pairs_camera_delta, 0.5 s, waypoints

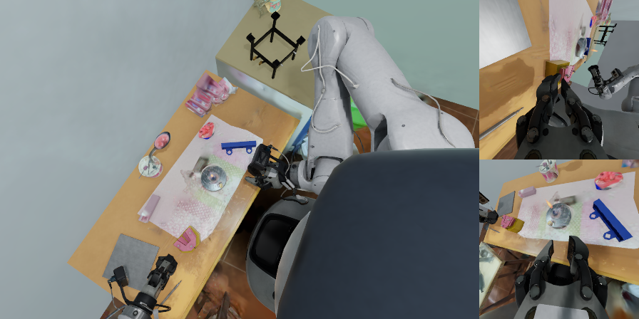R 30 49 793, -84 3 54, 32 -78 54, 27. L -213 302 763, 32 -64 70, 19 -68 -70, 0. Camera 972, 0 -24 -97

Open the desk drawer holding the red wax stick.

R: position x=+60 y=-14 z=+11 rotation rx=+12.8 ry=-1.5 rz=+1.5 grip=+1 | L: position x=+0 y=+0 z=+0
